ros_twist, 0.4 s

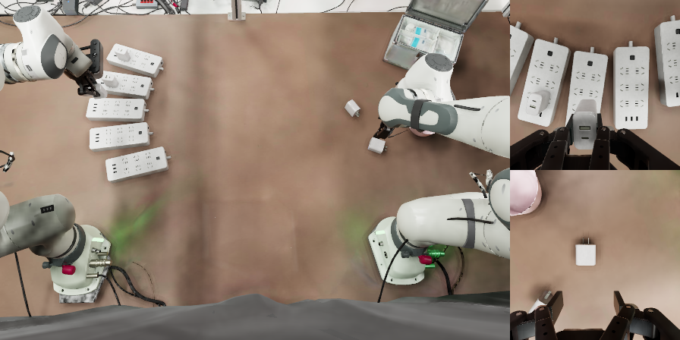R 353 -478 156, -1 7 -100, -93 36 4, 70. L 507 487 172, 0 -9 -100, -100 -10 1, 29. Camera -169 -28 1210, 34 -2 -94, -3 -100 1

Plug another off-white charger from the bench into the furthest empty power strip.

right_twist: {linear: {x: -0.031, y: -0.085, z: -0.068}, angular: {x: -0.13, y: 0.01, z: -0.08}}
right_gripper: {position: 0.070}
left_twist: {linear: {x: 0.002, y: 0.053, z: -0.103}, angular: {x: 0.17, y: -0.01, z: -0.30}}
left_gripper: {position: 0.000}
